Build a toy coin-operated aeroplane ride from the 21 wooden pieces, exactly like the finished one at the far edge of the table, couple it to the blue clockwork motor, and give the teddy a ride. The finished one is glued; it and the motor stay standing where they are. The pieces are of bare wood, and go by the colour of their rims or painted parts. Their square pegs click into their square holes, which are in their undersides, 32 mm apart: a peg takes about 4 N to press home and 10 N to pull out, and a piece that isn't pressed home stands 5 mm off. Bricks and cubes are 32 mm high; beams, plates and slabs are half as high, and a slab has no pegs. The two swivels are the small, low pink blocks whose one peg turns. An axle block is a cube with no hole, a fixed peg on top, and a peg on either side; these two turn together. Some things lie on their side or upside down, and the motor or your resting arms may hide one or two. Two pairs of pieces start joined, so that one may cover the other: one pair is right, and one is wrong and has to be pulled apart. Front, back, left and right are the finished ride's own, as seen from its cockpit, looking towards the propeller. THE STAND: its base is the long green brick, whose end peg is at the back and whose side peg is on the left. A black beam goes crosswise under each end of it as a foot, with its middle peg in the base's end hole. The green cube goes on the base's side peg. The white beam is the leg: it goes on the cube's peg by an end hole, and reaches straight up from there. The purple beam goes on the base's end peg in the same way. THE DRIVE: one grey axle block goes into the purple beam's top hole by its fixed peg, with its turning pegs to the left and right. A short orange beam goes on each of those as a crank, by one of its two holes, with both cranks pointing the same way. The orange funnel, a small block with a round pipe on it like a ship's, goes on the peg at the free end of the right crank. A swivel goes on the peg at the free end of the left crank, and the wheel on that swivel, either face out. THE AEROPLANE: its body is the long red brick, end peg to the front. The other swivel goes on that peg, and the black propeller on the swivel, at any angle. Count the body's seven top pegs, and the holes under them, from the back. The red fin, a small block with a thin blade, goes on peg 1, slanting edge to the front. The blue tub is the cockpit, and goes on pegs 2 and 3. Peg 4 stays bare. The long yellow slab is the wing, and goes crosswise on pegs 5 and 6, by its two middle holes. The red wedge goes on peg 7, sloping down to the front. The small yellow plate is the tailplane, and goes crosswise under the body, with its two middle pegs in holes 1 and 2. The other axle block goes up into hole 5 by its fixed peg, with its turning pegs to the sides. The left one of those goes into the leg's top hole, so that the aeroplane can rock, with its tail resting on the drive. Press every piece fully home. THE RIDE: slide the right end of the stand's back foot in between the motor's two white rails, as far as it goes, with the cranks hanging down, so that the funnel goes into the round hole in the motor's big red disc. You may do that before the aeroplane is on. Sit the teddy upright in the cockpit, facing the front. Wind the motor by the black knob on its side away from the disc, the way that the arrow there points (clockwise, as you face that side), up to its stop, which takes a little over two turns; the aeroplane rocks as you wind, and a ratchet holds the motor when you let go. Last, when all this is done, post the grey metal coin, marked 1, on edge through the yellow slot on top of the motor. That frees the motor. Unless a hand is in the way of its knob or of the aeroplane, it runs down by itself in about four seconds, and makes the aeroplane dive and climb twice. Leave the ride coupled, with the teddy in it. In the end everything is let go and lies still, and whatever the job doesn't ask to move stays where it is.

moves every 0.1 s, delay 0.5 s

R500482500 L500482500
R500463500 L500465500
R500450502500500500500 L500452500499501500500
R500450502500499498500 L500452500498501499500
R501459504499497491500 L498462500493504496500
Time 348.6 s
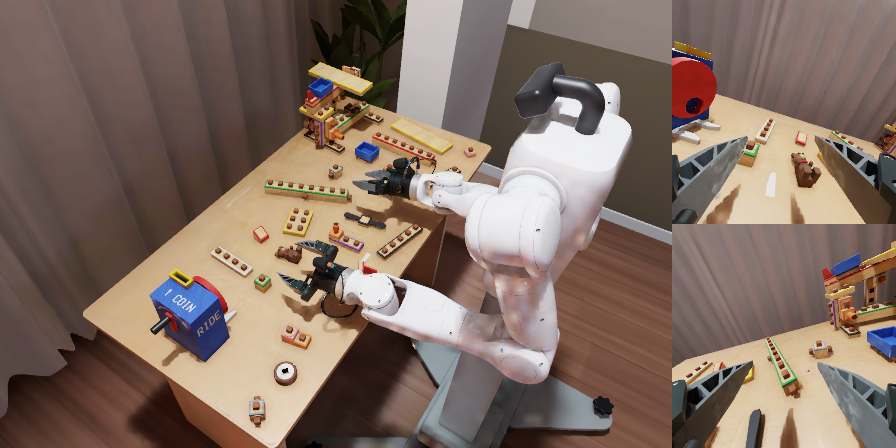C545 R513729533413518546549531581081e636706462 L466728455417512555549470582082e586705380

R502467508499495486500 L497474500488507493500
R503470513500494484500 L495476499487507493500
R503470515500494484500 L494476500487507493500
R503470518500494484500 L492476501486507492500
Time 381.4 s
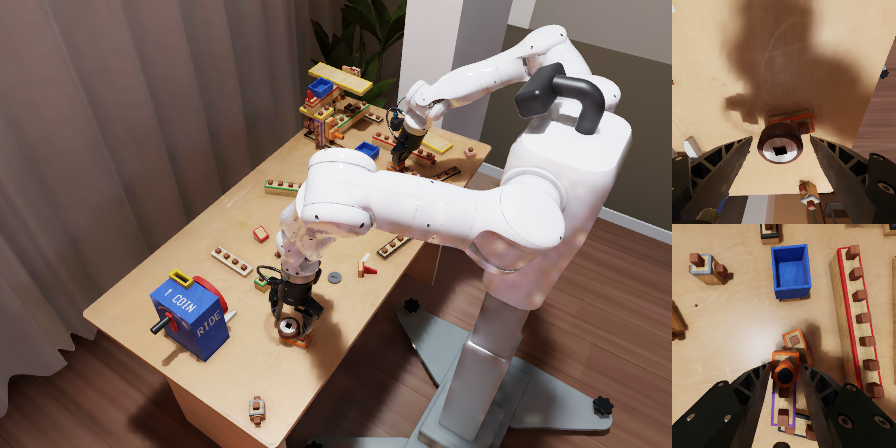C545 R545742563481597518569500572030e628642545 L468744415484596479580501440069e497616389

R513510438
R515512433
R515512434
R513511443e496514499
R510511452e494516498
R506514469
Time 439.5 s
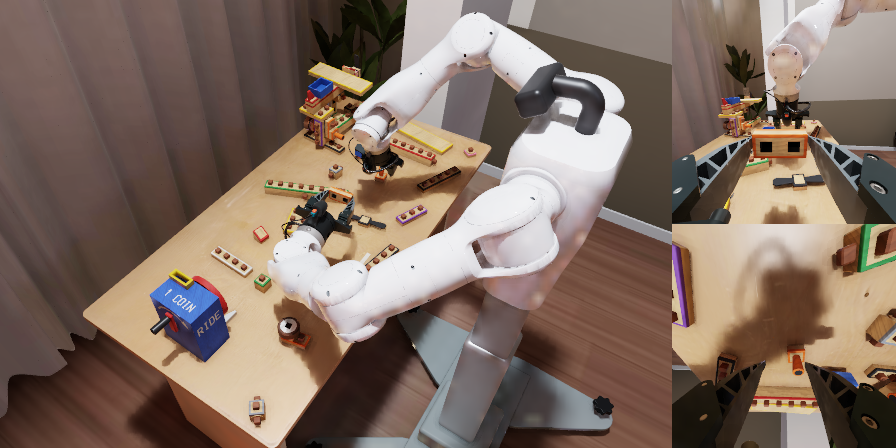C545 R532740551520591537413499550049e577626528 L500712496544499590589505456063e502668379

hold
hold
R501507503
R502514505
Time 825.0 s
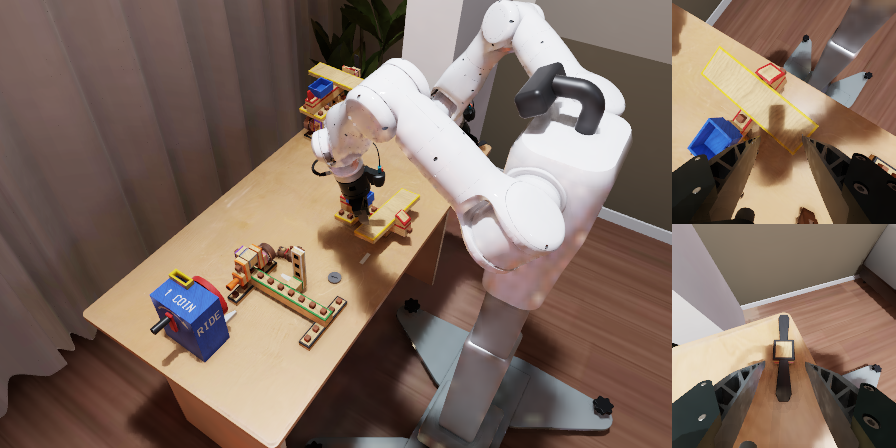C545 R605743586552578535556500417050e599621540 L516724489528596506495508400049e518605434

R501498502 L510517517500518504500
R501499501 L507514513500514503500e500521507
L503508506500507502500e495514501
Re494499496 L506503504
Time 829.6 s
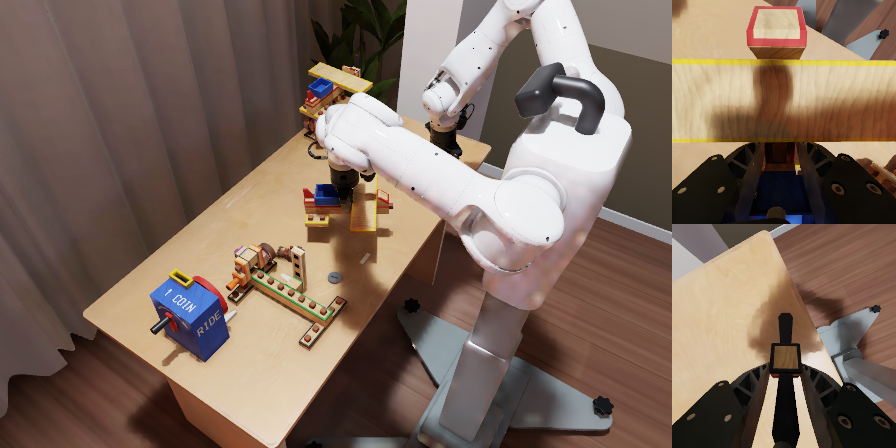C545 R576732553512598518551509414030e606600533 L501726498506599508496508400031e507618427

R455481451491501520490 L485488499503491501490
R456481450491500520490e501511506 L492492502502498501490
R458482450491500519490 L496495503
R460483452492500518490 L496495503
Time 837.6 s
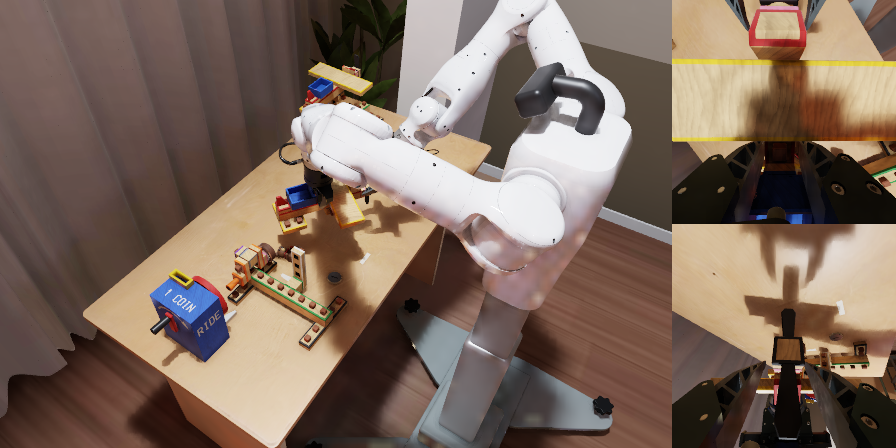C545 R512713503434574485537515408048e607611539 L484717493497599517536517408031e502614415

hold
hold
R496486504
R492472507
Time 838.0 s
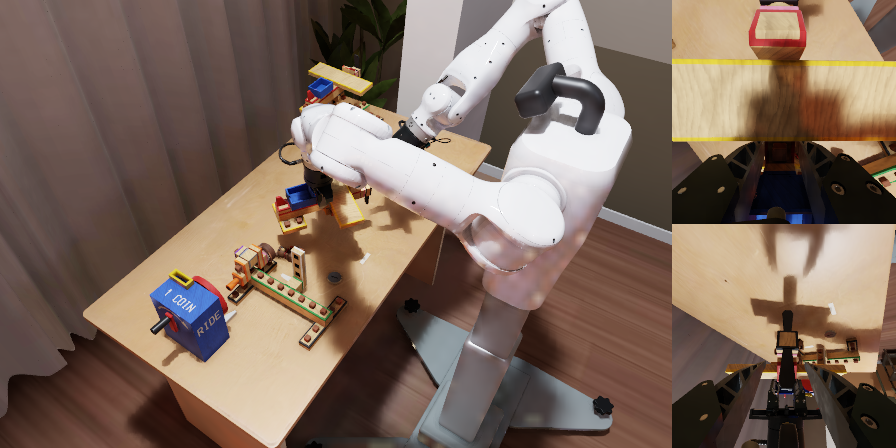C545 R518706505434574485537515408048e616607539 L484717492497599517536517408031e502614415

R485454512
R483445514
R479440519 L500482500
R476441522 L500465499
R468453530 L494461491500506501490
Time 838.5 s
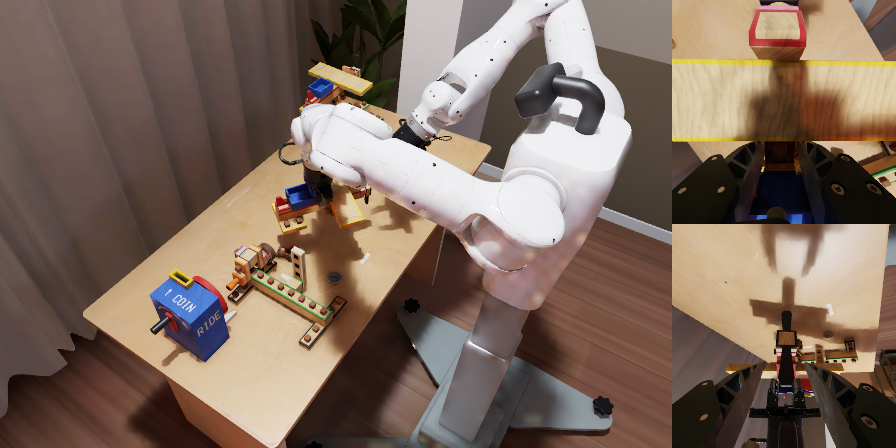C545 R518704505435575485538514409048e618606538 L484717492497599517536517408031e502614415

R462466536e481497498 L489468481499513501490
R461492538e470506502 L483481470498517501490
R462511536 L480489466497519502490
R473526526 L480496463496520502490
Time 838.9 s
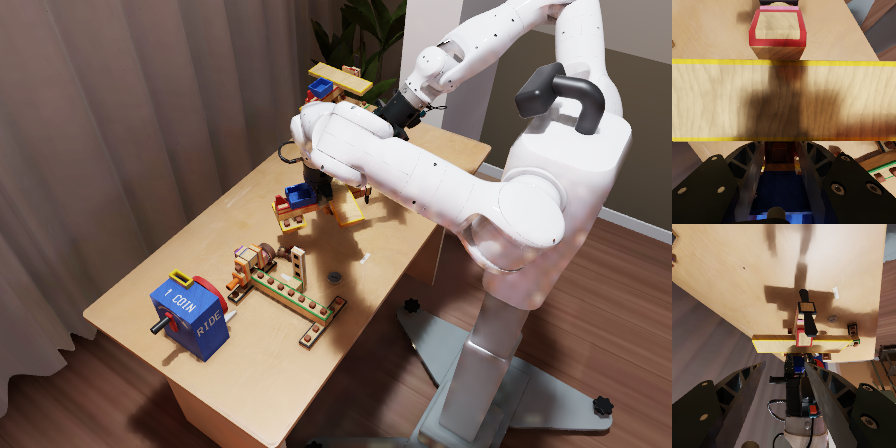C545 R512684511435575484538514408048e622600535 L484713492497599516536516408031e502612413

R481528518 L480498464496520501490e494505473
R489525509 L480499463497520501490e493507473
R492521507 L482499465498520501490
R496516496493505496500 L482499465497521501490
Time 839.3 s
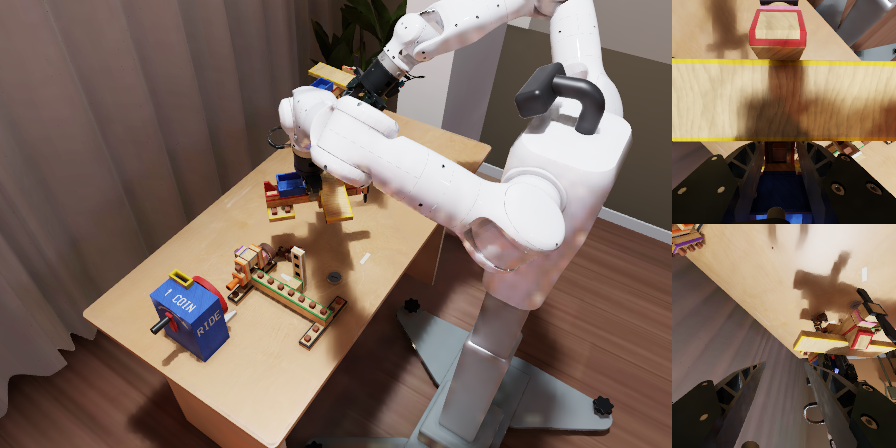C545 R498674525434573485537515408048e616599534 L479702484499599515516515402031e503606406

R499513487487510493500 L481499464496521501490
R498511481483513491500 L480501465497520501490
R498513479481515490500 L480502466497519502490e496513475
R499514478480516490500 L484506470498516501490e495516478
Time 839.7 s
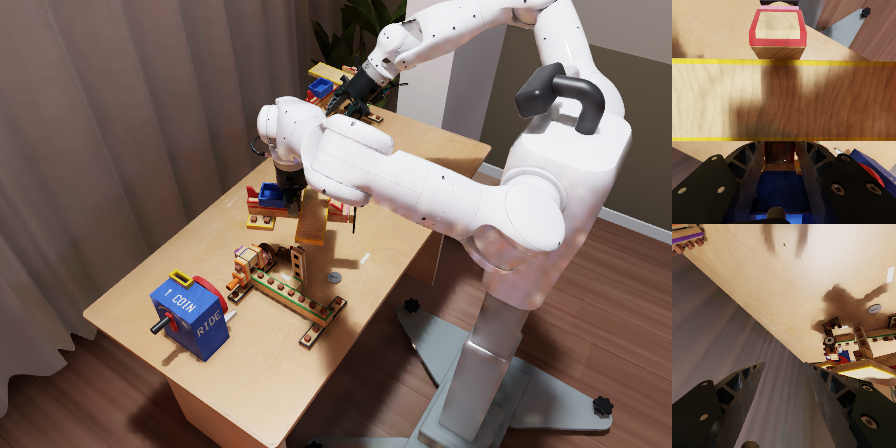C545 R491684532434574486537515408048e607603535 L471702468500600509485509402031e501607396

R500515478480515489500 L488508478499513500490
R500515479480515489500 L492520485499506500490
R499514479481516490500 L495531491
R499514478481516489500 L503528500
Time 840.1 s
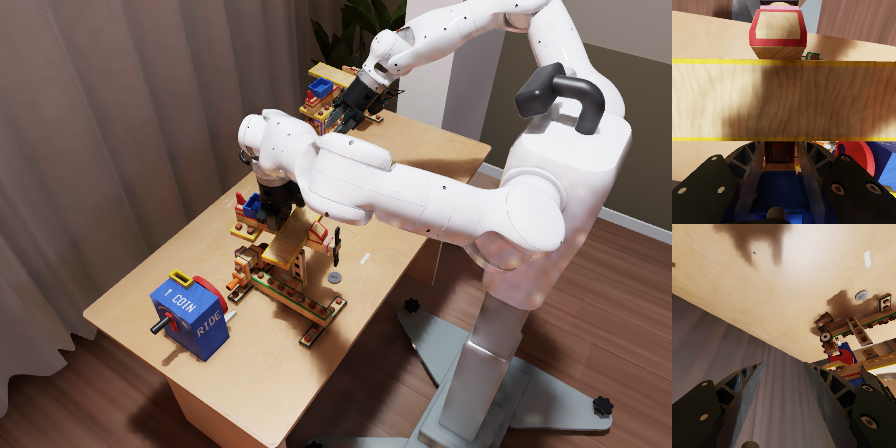C545 R491689527439577480522493403048e603606535 L463702454500600503454503411031e500609388

R500514478480515489500e492517503 L508517508
R499515479480515490500e493518504 L506506510
R500516479479516489500 L504501505
R501515479480516489500 L501499502
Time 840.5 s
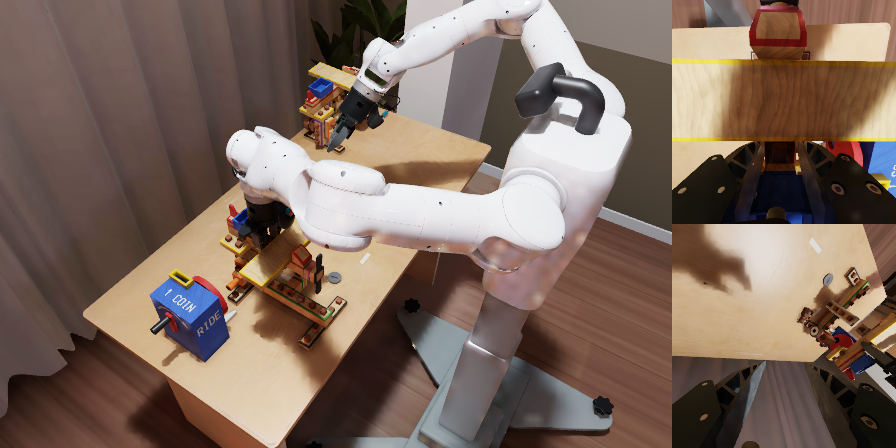C545 R492695518446579471496462407048e599610536 L457708445499600501442500419031e498615382

R500514478481515489500 L501499502
R500515478481515489500 L501499502
R500516479480516489500 L501499502e502492505
R501516479480516489500e498521504 Le502491505
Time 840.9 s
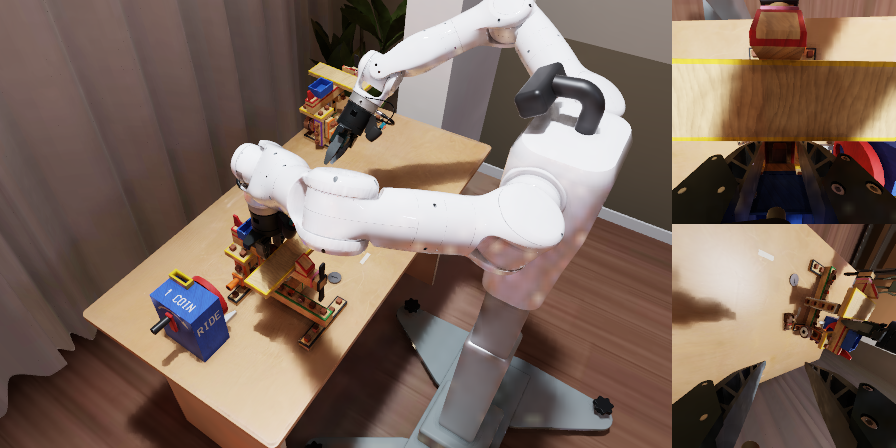C545 R492700509450576459469440426048e595615537 L459714446500600501442500418031e497618383

R501516479480515489500
R501515478479516489500
R501516479480516489500
R502515478480515489500
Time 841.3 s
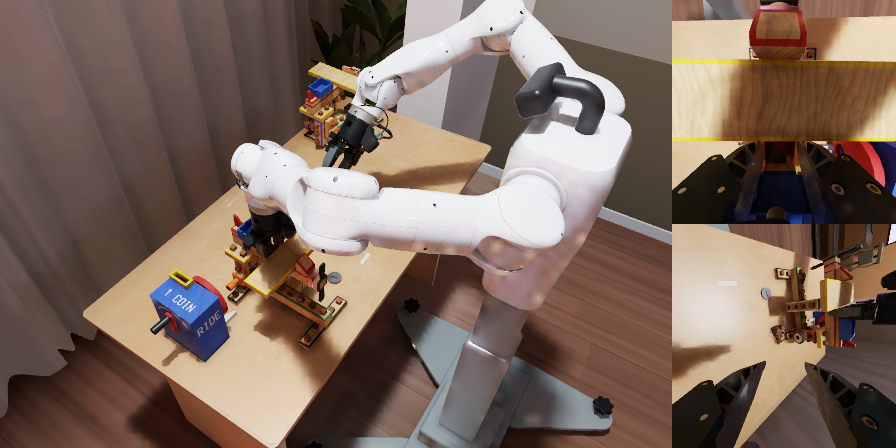C545 R492705500450571449444429456048e593620537 L459714447500600501442501418031e497618383

R502515478480515489500
R503516478480516488500 Le502492505
R502516477479516488500 Le502492506
R502515477479515489500e505529502
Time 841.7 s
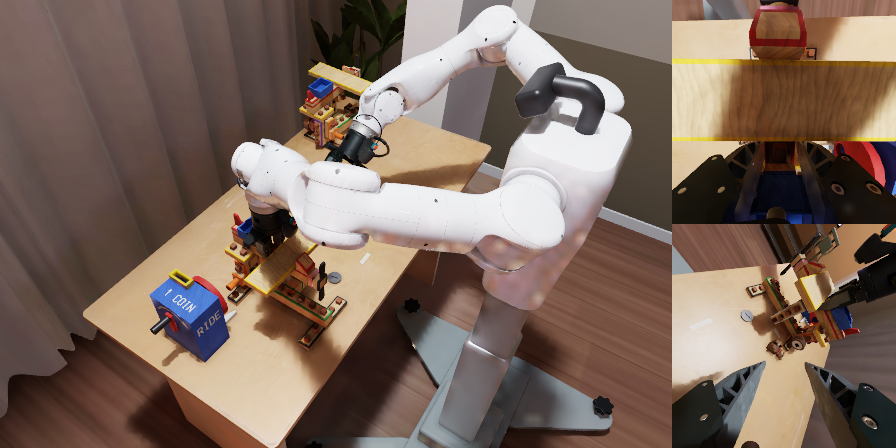C545 R491710492448562442427432493048e592628538 L459714447499600501442500419031e497616384

R502515478480516489500e506530501
R502515478479516489500
R502515477479516489500
R502515478480515489500
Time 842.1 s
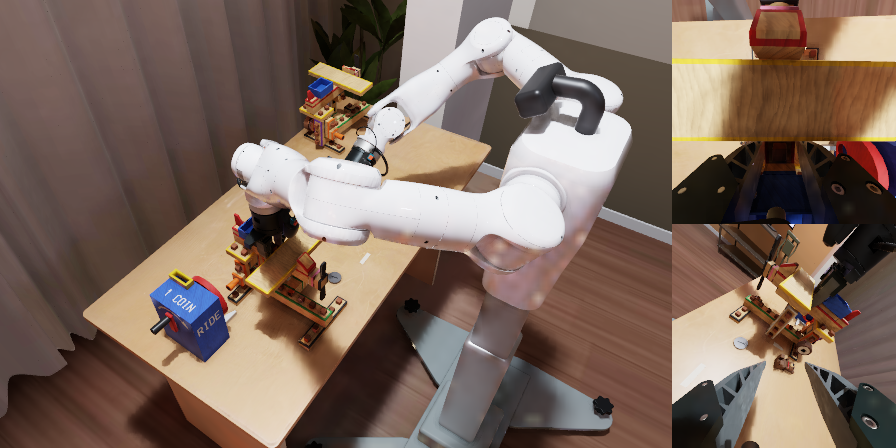C545 R491715484443554438420445524048e592634539 L459714447500600502442502418031e498615385

R503513478481513490500 Le502493505
R502511483486510492500 Le502492506
R502509486489508494500
R500504491494505497500
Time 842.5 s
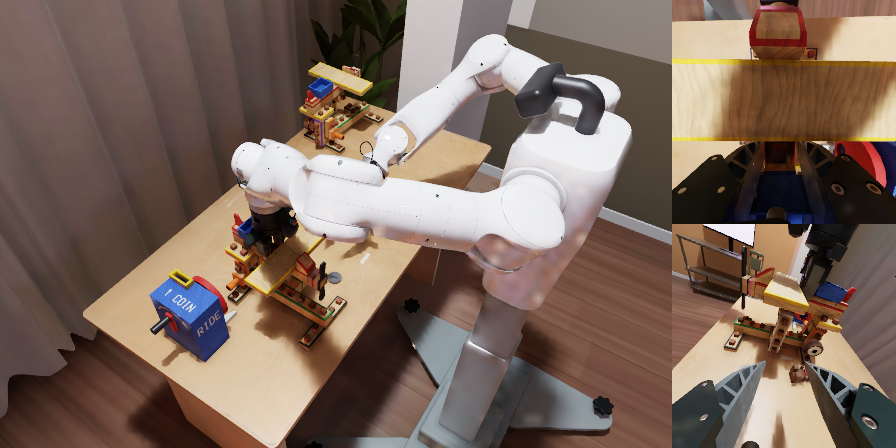C545 R491721475435544438424472559048e593646539 L459714447500600501442501419031e498614386

R501502495
R500499498
hold
hold
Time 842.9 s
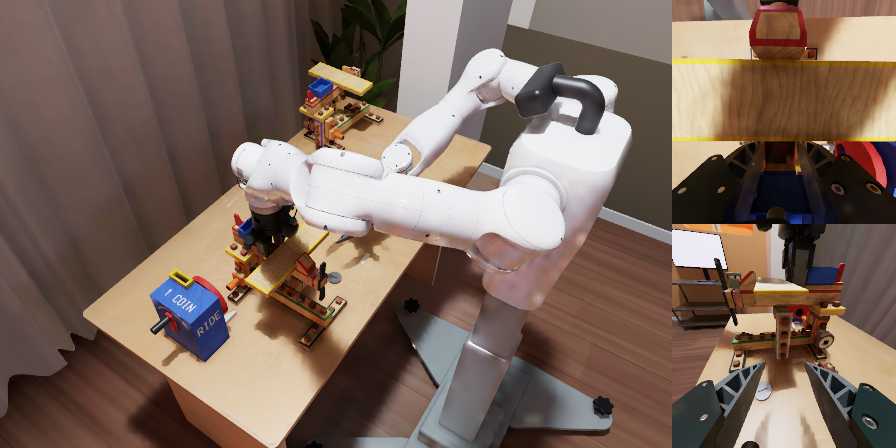C545 R492725469429538440435497576049e594653538 L459714447500600501442501419031e498613387

hold
hold
hold
R491497495494494505500
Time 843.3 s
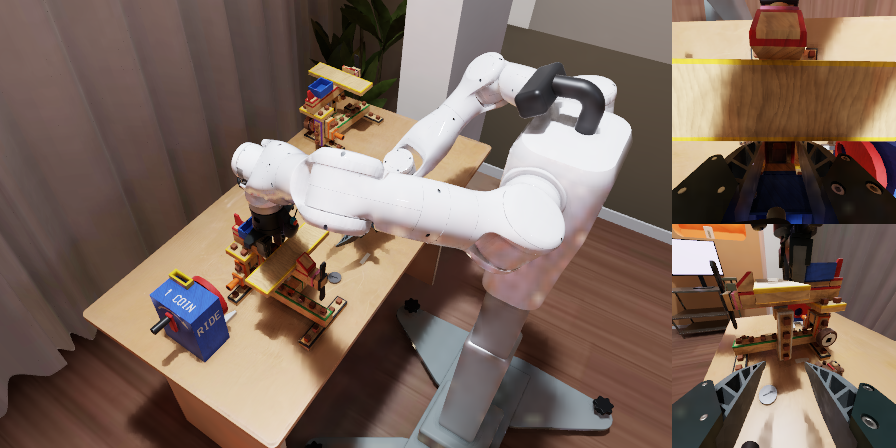C545 R492726467428537441437501577049e594655537 L459714447500600501442501419031e498613387

R482495490489489510500
R474497490487488513500
R473498486485486514500
R477500488487488512500
R482502490491491509500
R490502494495496505500
